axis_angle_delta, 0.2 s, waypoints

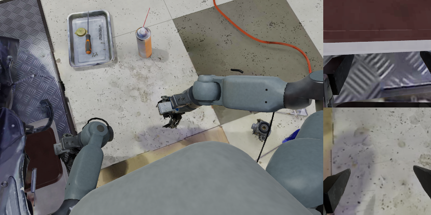R 395 -142 113, 19 48 -86, 98 -13 14, 85. L 448 281 29, 21 59 -78, 98 -16 14, 85. Camera 77 1 1209, 30 -14 -94, -42 -91 0

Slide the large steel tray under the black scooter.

right position: 0.1 0.0 0.0; rotation: -0.94 0.02 -0.34 0.7; gripper: 8.5
left position: 0.5 6.9 0.0; rotation: 1.00 -0.02 0.08 5.4; gripper: 8.5
